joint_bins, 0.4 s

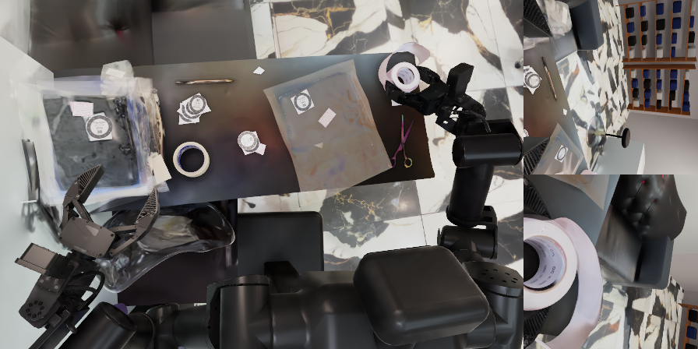R joints -19 -28 0 -116 -11 67 35, 579 -238 23, 70 41 -58, 50 -87 -1, 88. L joints 16 31 94 -148 42 83 -75, 266 434 278, 88 -39 -28, -40 -92 3, 103. Camera 216 247 866, 8 -9 -99, 0 -100 9

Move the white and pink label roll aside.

121 127 130 130 128 132 129 179 128 128 128 128 128 128 128 255
